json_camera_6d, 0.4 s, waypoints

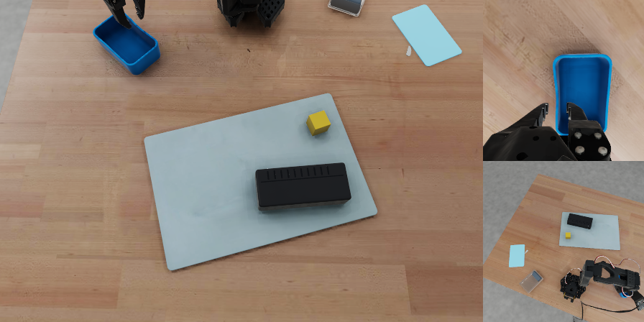R -171 -216 520, 1 33 94, -71 67 -23, 18. Camera 469, -1 -33 -94
{"arm": {"position": [-0.171, -0.216, 0.520], "rotation": [0.708, 0.663, -0.243, -0.706, 0.670, -0.228], "gripper": 0.018}}

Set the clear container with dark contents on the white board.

{"arm": {"position": [-0.150, -0.176, 0.483], "rotation": [0.861, 0.479, -0.170, -0.508, 0.811, -0.290], "gripper": 0.019}}
